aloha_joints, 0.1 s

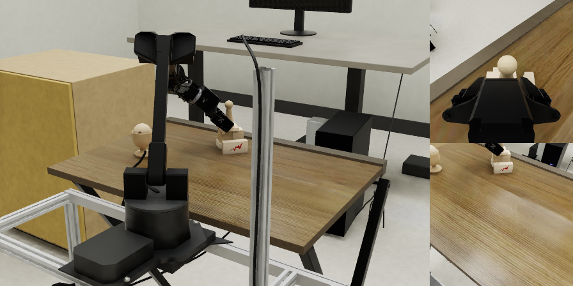R joints 33 39 -16 -56 66 101, 443 151 63, 54 -51 -68, -68 -73 0, 45. Camera -605 -507 449, 79 52 -33, 55 -84 0
[0.575, 0.673, -0.280, -0.984, 1.143, 1.763, 0.85]

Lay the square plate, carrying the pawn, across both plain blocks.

[0.569, 0.677, -0.282, -0.990, 1.143, 1.766, 0.65]
